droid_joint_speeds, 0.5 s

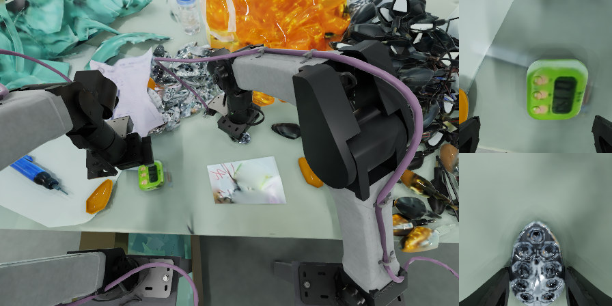R joints 32 132 98 -56 0 -23, 363 0 14, -1 -1 -100, 82 -57 0, 41. L joints 5 86 49 -54 0 -11, 231 252 74, -1 -1 -100, 29 -96 1, 85. Camera 53 5 567, 41 3 -91, 4 -100 -2

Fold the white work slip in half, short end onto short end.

[0.00, -0.01, 0.02, -0.03, 0.00, 0.01, 0.33, 0.00, 0.00, 0.00, 0.00, 0.00, 0.00, 0.06]
